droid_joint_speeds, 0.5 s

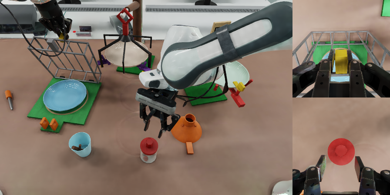R joints 24 7 34 -131 29 132 -111, 200 -43 156, -37 20 -91, 50 87 -1, 48. L joints -28 8 10 -112 -2 133 -6, 608 334 265, 18 -6 -98, -19 -98 2, 21. Camera -134 6 728, 65 -4 -76, -2 -100 3

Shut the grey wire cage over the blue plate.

[0.00, 0.00, 0.00, 0.00, 0.00, 0.00, 0.00, 0.44, 0.00, -0.29, -0.04, -0.38, 0.08, 0.10, -0.09, 1.00]
